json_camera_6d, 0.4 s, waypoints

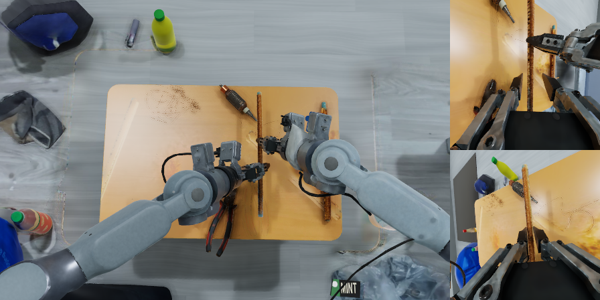R 89 -22 1315, -44 -16 88, 88 11 46, 14. L 86 40 1298, 54 -16 83, 82 -11 -56, 39. Camera 1365, 1 -22 -98
{"right": {"position": [0.089, -0.022, 1.315], "rotation": [0.173, -0.981, -0.088, 0.881, 0.114, 0.459], "gripper": 0.014}, "left": {"position": [0.086, 0.040, 1.298], "rotation": [-0.184, -0.980, -0.070, 0.821, -0.114, -0.559], "gripper": 0.039}}

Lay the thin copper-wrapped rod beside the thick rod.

{"right": {"position": [0.158, -0.018, 1.324], "rotation": [0.099, -0.988, -0.118, 0.966, 0.067, 0.250], "gripper": 0.000}, "left": {"position": [0.060, 0.047, 1.261], "rotation": [-0.186, -0.980, -0.069, 0.820, -0.116, -0.560], "gripper": 0.065}}
